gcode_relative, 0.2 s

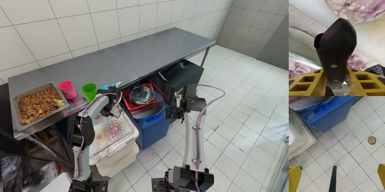R 273 -276 309, 45 0 -89, -2 -100 0, 94. L 432 173 143, 21 31 -93, -95 30 -11, 23. Camera -127 -69 877, 70 -4 -71, -5 -100 1

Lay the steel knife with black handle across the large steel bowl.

T2 G91 G1 X10.6 Y7.2 Z-0.7 A-0.2 B0.2 C-0.5 S0.0
